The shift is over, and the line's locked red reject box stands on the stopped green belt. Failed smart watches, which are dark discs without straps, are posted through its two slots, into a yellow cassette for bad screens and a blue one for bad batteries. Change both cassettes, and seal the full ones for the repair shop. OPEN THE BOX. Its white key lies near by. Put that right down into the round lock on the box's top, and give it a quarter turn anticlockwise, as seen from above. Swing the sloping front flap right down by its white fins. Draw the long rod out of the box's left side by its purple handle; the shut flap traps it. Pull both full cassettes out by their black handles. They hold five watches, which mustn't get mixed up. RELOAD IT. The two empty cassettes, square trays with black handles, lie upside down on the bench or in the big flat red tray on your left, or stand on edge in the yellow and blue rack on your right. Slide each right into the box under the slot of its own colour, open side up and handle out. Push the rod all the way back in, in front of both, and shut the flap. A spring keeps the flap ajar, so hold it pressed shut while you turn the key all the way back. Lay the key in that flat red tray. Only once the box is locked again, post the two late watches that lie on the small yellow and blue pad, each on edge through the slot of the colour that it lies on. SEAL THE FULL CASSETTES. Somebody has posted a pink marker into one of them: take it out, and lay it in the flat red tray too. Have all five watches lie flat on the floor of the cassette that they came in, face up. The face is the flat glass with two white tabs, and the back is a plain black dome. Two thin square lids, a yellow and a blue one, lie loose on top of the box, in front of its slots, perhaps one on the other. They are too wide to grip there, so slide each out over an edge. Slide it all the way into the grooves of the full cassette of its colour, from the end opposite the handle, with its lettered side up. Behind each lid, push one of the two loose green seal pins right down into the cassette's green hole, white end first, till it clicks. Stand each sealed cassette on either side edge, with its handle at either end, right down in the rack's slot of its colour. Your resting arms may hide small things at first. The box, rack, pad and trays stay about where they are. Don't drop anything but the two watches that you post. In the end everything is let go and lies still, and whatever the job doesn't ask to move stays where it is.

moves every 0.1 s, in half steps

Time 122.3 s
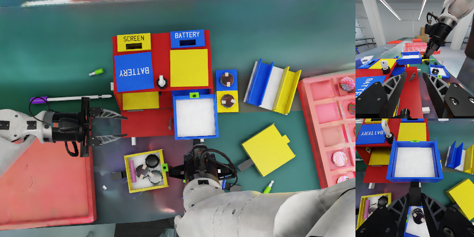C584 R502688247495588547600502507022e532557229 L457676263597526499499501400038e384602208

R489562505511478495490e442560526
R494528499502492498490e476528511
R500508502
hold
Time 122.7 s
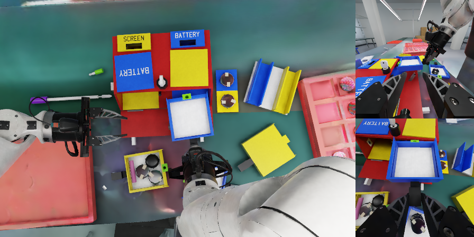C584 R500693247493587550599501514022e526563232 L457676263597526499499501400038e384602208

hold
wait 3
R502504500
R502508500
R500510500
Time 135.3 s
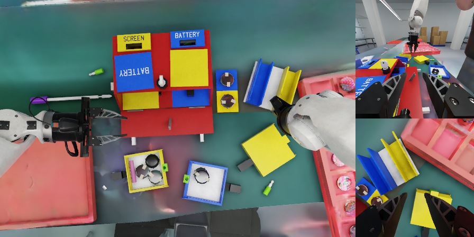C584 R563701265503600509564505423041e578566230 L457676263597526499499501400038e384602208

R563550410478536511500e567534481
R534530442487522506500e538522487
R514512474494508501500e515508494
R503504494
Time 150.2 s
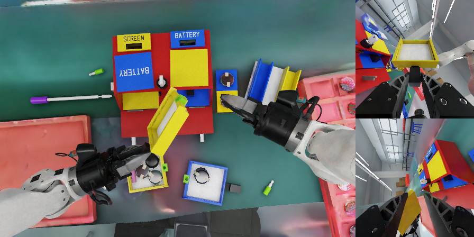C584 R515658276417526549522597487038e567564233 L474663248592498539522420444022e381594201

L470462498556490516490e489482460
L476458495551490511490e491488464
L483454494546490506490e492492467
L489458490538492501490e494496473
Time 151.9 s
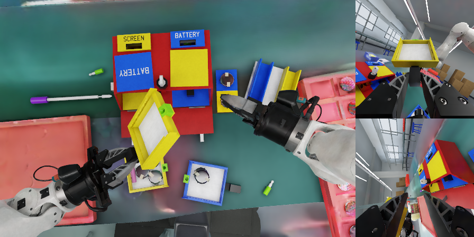C584 R515658276417526549522597487038e567564233 L469656246588493547539453421022e379591193

L502552502485492518490e504494513
L500560498485492520490e504494515
L496564497485490522490e506496517
L493570495484490526490e506494517
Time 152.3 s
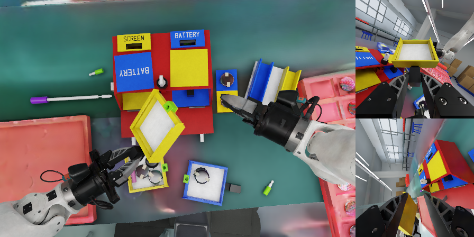C584 R515658276417526549522597487038e567564233 L468669247584512553552453429022e380590196

L489572492484490528490e508494519
L483570490486490530490e507496521
L482568487488490531490e507496521
L478564485490490531490e507500523
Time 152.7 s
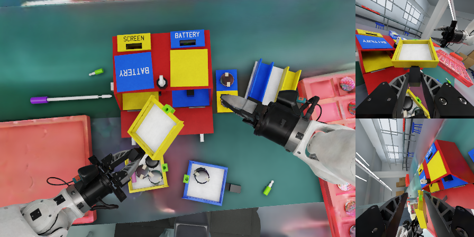C584 R515658276417526549522597487038e567564233 L463684245573536558568460438022e382590200

L472560486494490531490e509500523
L470552486496490530490e509502523
L470546486498490530490e509502521
L469536488498492528490e509502521
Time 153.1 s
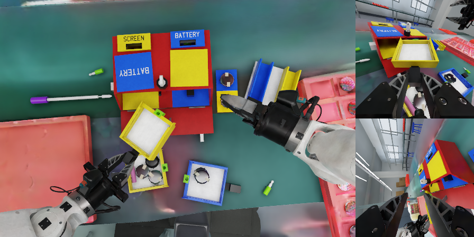C584 R515658276417526549522597487038e567564233 L456694243559552562580476445022e383590204

L471528490500492526490e509502519
L471522492503494525490e508504519
L475516493503494521490e508504517
L476510495504494519490e508504515
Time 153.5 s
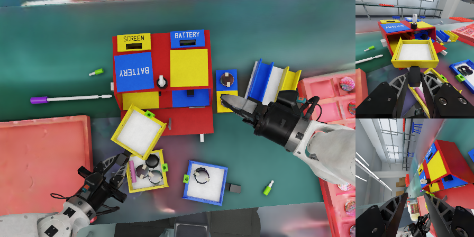C584 R515658276417526549522597487038e567564233 L450698242545560566586491449022e385590208

L480508495504496517490e506504513
L486504498504498513490e505504511
L490502499503498508490e505504509
L494500497e503502506
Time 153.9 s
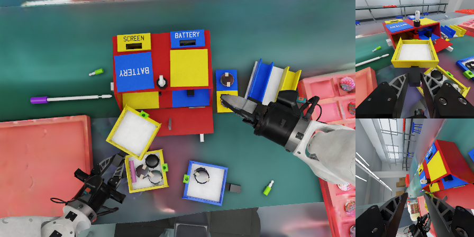C584 R515658276417526549522597487038e567564233 L447699241539561569587499451022e386591210

Le502502502
hold
hold
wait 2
L510510513502490500490
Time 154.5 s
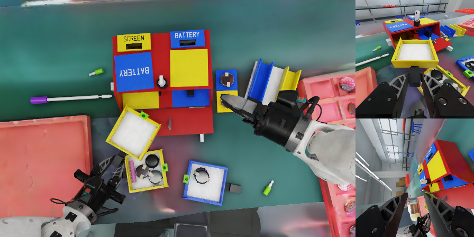C584 R515658276417526549522597487038e567564233 L447699242538561569588500452022e386593210

L521520527502478500490
L528526532500470500490
L530526532498468500490
L535522527498466498490
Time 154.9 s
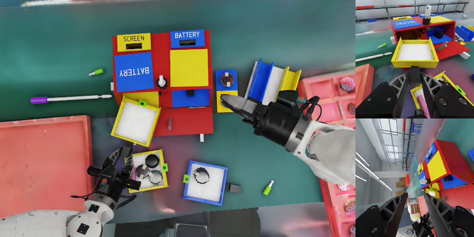C584 R515658276417526549522597487038e567564233 L453704249522561576596500472022e386607211

L536516521500470498490
L525510509500482498490
L517506510500484500490
L512506514500482500490
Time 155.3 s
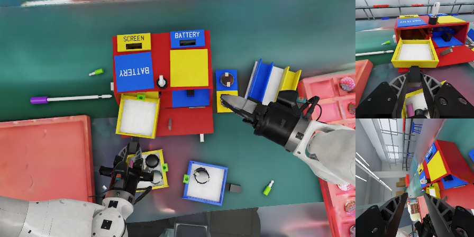C584 R515658276417526549522597487038e567564233 L457705251510561579599500488022e393617220

L518502515500484498490e519534511
L511504512498486500490e512530502
L507504509500492502490
L507502509500492502490
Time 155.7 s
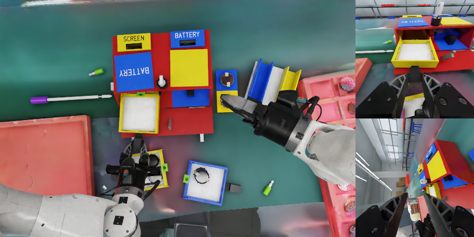C584 R515658276417526549522597487038e567564233 L459706254503561579600500497022e397622222

L509502509500490500490
L511502512500490498490e508526497
L507504509500492500490e502526488
L501502506
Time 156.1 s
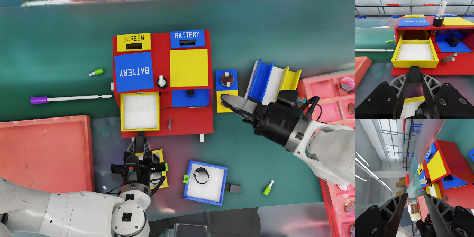C584 R515658276417526549522597487038e567564233 L461706255498561579600499503022e398626222

hold
hold
hold
L499500522
L499500540500496502490
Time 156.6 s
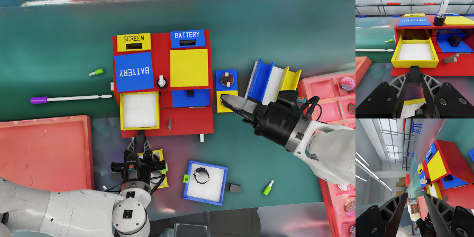C584 R515658276417526549522597487038e567564233 L461707257497562579600500504022e399626222

L499496554
L499498552
L496500558
L496500562
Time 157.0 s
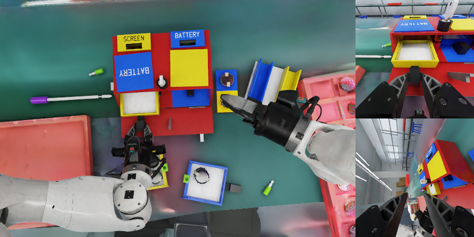C584 R515658276417526549522597487038e567564233 L461707268497562579600500504022e399623224

L495498570
L497498570
L496498556
L496498544
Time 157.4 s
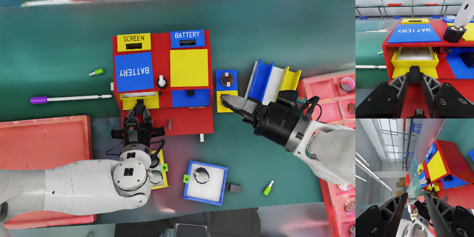C584 R515658276417526549522597487038e567564233 L460707280496561579600500505022e400621226

L497498540
L497498538
L498498530
L499500524
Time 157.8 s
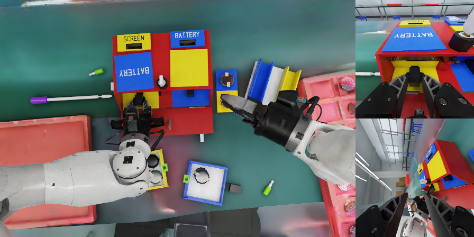C584 R515658276417526549522597487038e567564233 L460707286496561579600500505022e400621226

L500500516
L500498514
L500500514
L500500516
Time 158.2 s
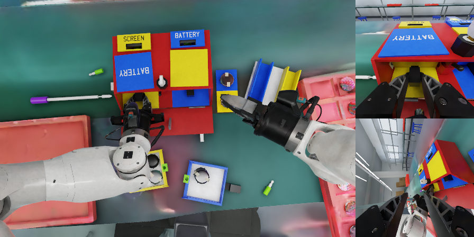C584 R515658276417526549522597487038e567564233 L460707289496561579600500505022e401620227

L500500516
L498500516
L499500510
L499500504
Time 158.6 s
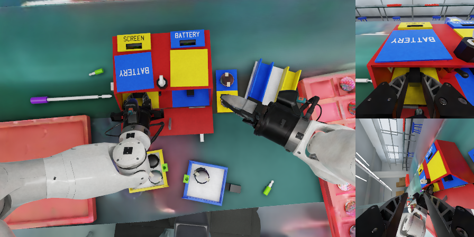C584 R515658276417526549522597487038e567564233 L460707291496561579600500505022e401620227

hold
hold
L500500502500500500521
L500500502500500500521
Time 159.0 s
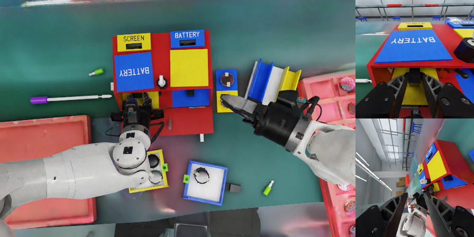C584 R515658276417526549522597487038e567564233 L460707292496561579600500505033e401620227

L500500500500500500515
hold
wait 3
L501486480
L501472460
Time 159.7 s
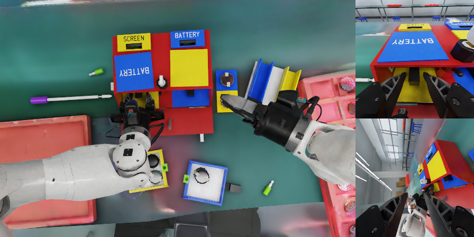C584 R515658276417526549522597487038e567564233 L460705289496561579600500505041e400619226

L480452457
L457438460498502502500
L446448479490512513500
L452468494483520522500
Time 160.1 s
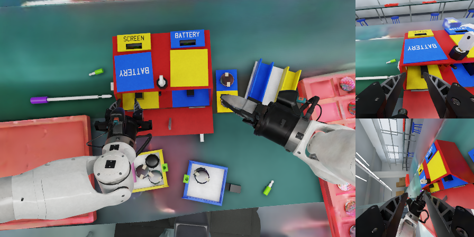C584 R515658276417526549522597487038e567564233 L452695283497565576600507498041e391611218

L447476503481522524500
L445480503481524524500
L441484504483524522500
L441486504481524522500
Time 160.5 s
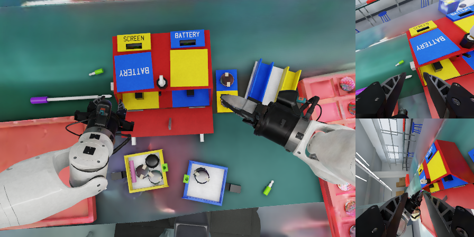C584 R515658276417526549522597487038e567564233 L441692283498575566595522477041e384604208

L437488506483524522500
L436488508483524520500
L435494503481526520500
L436494508483526520500
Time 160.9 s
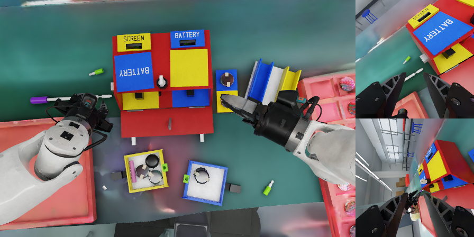C584 R515658276417526549522597487038e567564233 L429690284499583555584531455041e381600200

L435498505483526518500
L435500505483528518500
L433502505484528516500e497478490
L435504505482528516500e502474500
